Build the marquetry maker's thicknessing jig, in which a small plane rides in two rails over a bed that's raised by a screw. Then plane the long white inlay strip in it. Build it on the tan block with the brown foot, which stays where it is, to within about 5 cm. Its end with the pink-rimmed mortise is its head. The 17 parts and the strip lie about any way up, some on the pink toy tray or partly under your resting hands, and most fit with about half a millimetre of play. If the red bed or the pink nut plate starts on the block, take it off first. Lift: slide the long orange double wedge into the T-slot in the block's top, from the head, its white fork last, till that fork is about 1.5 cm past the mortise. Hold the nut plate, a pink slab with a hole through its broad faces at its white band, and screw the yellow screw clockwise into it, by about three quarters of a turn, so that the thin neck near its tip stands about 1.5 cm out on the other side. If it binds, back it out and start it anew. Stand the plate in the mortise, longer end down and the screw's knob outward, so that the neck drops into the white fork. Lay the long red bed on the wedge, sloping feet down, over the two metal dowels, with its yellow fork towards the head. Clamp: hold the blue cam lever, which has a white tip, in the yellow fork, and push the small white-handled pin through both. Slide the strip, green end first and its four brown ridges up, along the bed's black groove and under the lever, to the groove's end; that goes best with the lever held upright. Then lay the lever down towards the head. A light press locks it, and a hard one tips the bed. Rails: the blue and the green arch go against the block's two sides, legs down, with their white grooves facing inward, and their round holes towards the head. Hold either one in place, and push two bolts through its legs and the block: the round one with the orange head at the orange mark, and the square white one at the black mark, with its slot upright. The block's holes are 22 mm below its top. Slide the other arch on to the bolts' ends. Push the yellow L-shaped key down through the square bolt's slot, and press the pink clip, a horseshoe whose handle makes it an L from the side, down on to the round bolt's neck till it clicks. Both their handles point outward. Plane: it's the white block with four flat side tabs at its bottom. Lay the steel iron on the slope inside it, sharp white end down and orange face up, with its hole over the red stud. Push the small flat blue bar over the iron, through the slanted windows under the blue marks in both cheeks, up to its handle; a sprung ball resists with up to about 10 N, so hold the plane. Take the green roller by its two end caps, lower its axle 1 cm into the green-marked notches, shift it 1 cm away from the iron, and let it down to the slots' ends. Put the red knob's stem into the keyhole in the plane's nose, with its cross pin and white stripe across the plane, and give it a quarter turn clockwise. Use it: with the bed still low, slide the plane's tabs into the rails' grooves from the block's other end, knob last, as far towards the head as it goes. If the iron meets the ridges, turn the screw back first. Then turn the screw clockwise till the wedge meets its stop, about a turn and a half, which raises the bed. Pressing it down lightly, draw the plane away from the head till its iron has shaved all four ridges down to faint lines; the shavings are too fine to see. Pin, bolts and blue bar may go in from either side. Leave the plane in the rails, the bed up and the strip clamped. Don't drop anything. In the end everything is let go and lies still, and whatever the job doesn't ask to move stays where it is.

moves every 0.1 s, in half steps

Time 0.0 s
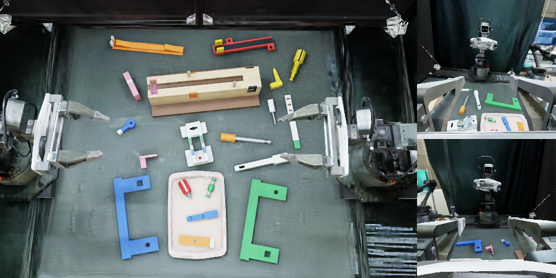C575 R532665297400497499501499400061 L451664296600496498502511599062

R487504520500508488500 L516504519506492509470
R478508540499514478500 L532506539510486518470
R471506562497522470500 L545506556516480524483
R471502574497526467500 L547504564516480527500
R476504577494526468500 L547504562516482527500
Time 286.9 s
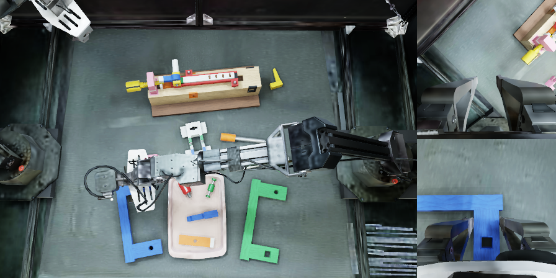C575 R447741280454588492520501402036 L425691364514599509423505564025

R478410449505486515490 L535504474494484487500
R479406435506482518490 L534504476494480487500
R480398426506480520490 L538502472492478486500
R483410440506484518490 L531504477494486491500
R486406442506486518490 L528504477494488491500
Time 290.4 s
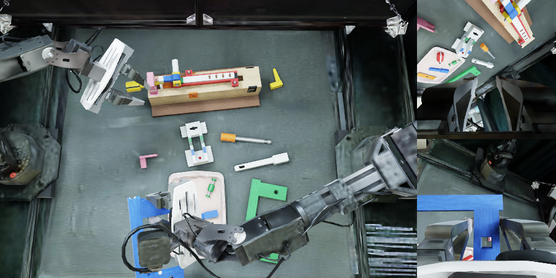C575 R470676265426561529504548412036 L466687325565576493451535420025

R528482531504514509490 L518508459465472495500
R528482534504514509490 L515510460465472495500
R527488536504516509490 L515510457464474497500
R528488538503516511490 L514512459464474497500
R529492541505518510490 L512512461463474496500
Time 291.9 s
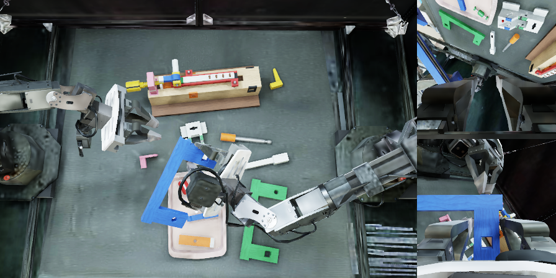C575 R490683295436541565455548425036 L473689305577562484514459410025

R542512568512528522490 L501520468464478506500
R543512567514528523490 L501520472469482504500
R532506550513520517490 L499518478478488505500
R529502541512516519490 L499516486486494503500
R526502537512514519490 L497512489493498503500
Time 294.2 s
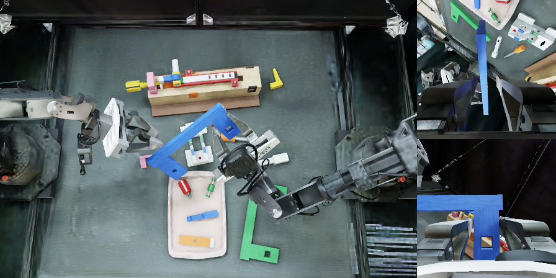C575 R505688313448513585423537447036 L473691301578560483525445420025

L499508497
L499506497
L499506497
L499504497
L500504500
L500504500
L500504500
L500504500
L500504500
L500504500
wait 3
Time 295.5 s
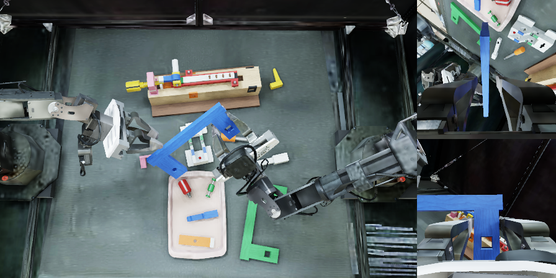C575 R505688313449512585423538448036 L473692301578561482525445421025

L509508496
L517512492501500503500
L521512489
L519504493503500499500
L518498497
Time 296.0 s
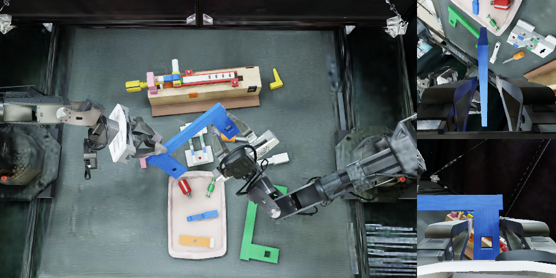C575 R504688313449512585423538448036 L475696299576563483527446421025

L520496498
L521496496
L521496496
L521498496
L515494498
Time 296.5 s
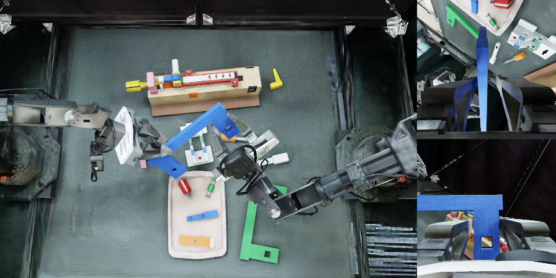C575 R504688313449512585423538448036 L478698299576563483528446421025

L510490499
L509486501
L507486500502500497474
L507486500502500497474
L505490503501500498487
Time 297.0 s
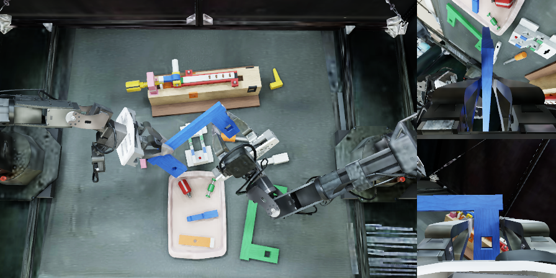C575 R505688314449512585423538449036 L479698298576563483527445421012

L505490503502500497489
L505488503502500497489
L505490503502500497489
L505490503
L505490503
L506490501
L505490503
L503490502
L505490503
L506490501
L503490502
L503490502
L503490502
L503490502
L506490501
L503490502
L505490503
R498500499500500500516 L503490502
R501500498500500500516 L505490503
R499500497500500500513 L504490500
L503492502
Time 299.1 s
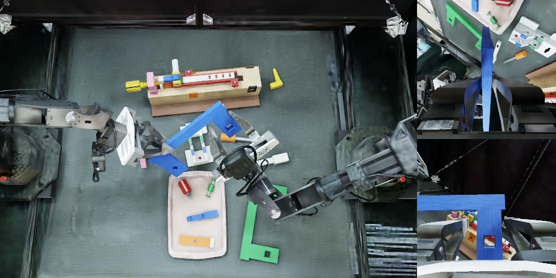C575 R504688313448511585423537448050 L479698298576562484527446420012

R501500506 L502494501
R501502506 L502494501
R501502506 L502492501
R513500487 L502492501
R525496466 L502492501
R530486451498504496500 L502492501
R531476449494506494500 L502492501
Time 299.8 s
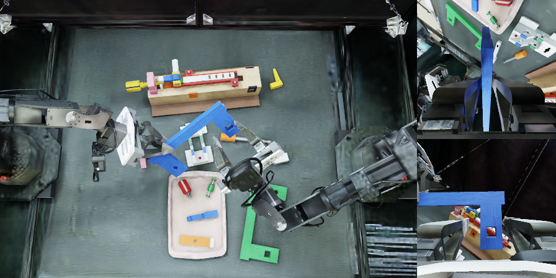C575 R507687306449513585423537448050 L479698299576562484527446420012

R525466464486514484500 L503494499
R516464477481520474500 L503494499
R511476493478522467500 L510488514499506506490
R511490502477520465500 L522478530497512512490
R511504509478518463500 L521478550497516520490
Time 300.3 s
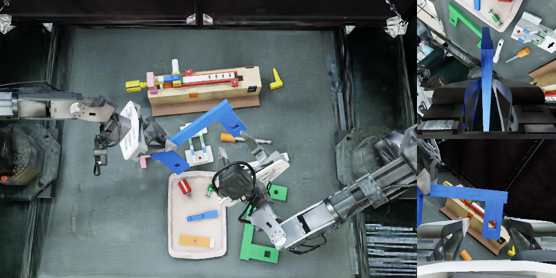C575 R510682300463533587427547451050 L481694301573565479524446419012

R509516515479518461500 L516478562498516522490
R506528518480516460500 L503480572502518527490
R503536518481514458500 L492480577506518532490
R502528515487510471500 L490488558504512524490
R502528515488508474500 L483490558507510523490
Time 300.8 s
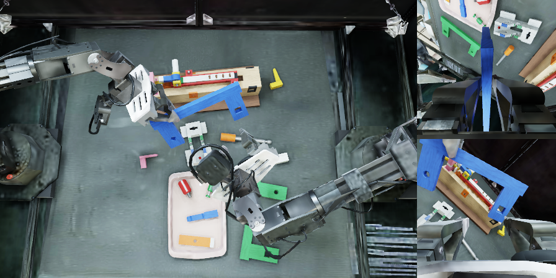C575 R511686302482551584436559450050 L482689315557577473523453415012

R501532517487508471500 L477490564510512525490
R500530519489508472500 L475490564509510524490
R502534520486508470500 L470490571510506525490
R504540521483508466500 L465490575512508526490
R503536518486508473500 L469492561510506522490
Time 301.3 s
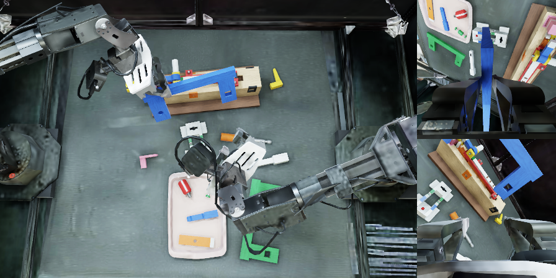C575 R511693304497561579448566446050 L476687329540588476524464410012

R504540521483508471500 L470494557511504521490
R502548523479506466500 L471494555513504520490
R502554527475508461500 L470492559515504521490
R502556527472508462500 L472492560515504521490
R504558528471506463487 L479494557515504518490
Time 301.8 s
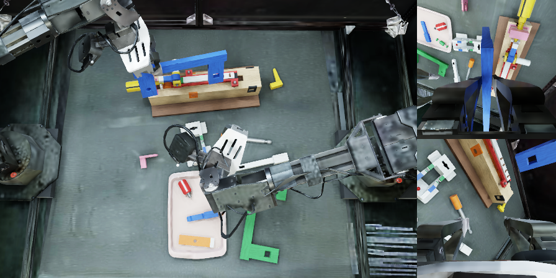C575 R512703308517572568464569437047 L471685340526595484525477406012

R505560526467506466487 L484496553516504517490
R505560526466506467492 L495500546516506512490
R503558525465506469500 L502500539516506508490
R503558525461504471500 L514504530517508503490
R502558523460504473500 L524508522518510502490
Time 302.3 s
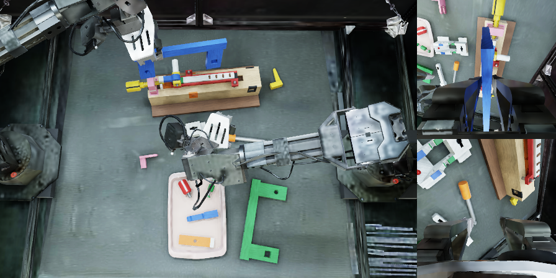C575 R512715312536580548479558421037 L472685349519598494523490403012

R502552523460504478500 L539512512517512496490
R502548520463502480500 L551512501517516492490
R498542518463502484500 L554514493515516491490
R498542515463502487500 L552514488514514490490
R498540515461500490500 L532508489509508494490
